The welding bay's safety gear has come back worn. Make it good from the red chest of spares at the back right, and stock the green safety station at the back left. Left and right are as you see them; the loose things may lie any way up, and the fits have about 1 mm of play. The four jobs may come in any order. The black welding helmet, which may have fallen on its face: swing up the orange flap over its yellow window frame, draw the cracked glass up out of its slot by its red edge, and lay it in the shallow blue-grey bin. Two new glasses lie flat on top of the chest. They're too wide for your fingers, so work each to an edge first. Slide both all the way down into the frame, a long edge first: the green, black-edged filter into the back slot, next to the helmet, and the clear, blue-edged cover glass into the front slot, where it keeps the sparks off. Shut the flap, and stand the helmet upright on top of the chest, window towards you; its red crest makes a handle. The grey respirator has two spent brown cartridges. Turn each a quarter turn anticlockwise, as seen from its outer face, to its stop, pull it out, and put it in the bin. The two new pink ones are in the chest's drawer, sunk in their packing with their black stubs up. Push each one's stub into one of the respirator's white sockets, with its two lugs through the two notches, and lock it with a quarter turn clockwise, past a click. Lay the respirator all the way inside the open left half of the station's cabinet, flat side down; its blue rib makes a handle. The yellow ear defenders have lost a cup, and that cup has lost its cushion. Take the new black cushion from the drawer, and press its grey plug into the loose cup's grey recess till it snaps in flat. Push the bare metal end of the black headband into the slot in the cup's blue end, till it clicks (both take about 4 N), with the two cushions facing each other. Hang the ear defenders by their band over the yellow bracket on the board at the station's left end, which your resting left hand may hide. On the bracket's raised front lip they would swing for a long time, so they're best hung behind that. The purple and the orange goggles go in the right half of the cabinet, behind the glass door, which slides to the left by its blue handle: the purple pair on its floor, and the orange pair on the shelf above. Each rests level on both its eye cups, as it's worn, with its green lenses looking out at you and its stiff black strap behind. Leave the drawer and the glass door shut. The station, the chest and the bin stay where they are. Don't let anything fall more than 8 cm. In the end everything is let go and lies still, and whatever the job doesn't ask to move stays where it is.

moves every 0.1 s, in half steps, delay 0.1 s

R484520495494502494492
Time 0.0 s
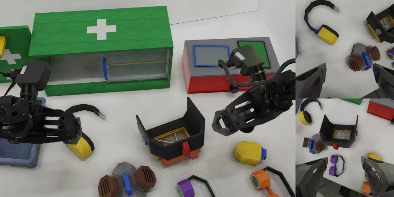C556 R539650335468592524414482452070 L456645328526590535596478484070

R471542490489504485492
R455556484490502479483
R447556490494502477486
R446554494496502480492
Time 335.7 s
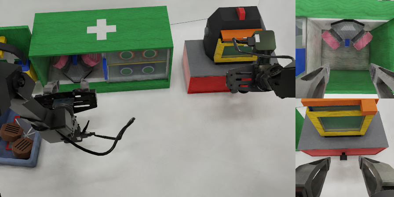C556 R563676386500576565400501498059 L448673382491540591401501490059

R493506487 L500512472494500502500
R497504492 L500514478494500502500
R498502496 L499516482494500500500
L499518484494500500500
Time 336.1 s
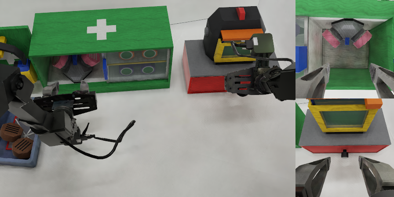C556 R562676384499577564400502496059 L448672380491540591401501490059

L497518486494500502500
L499518486494500502500
L499518486494500502500
L499516490
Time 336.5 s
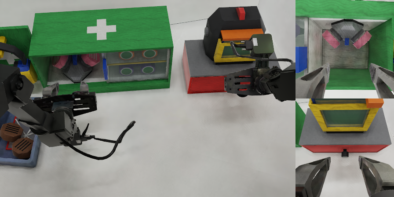C556 R562677384499577564400502496059 L448673379491540591401501490059

L499514492
L500512494
L500508496
L500506498
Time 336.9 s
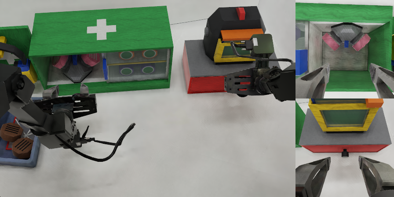C556 R562677384499577564400502496059 L448674378491542590401501490059

hold
hold
hold
hold
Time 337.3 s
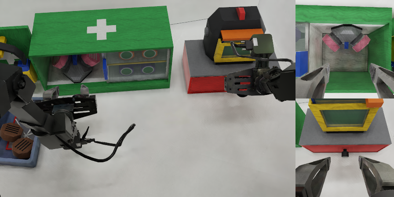C556 R562677384499577564400502496059 L448674378491542590401501490059

hold
hold
hold
hold
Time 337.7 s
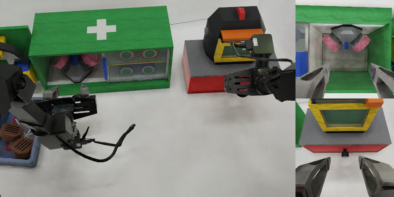C556 R562677384499577564400502496059 L448674378491542590401501490059

hold
hold
hold
hold
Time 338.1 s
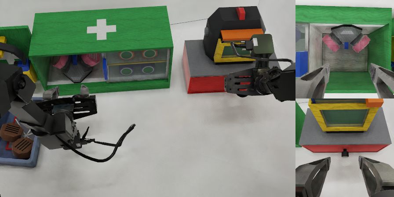C556 R562677384499577564400502496059 L448674378491542590401501490059

hold
hold
hold
hold
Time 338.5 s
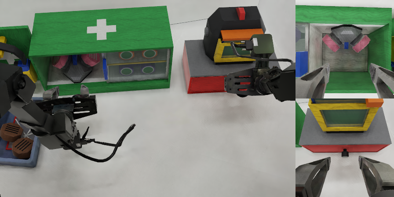C556 R562677384499577564400502496059 L448674378491542590401501490059

done
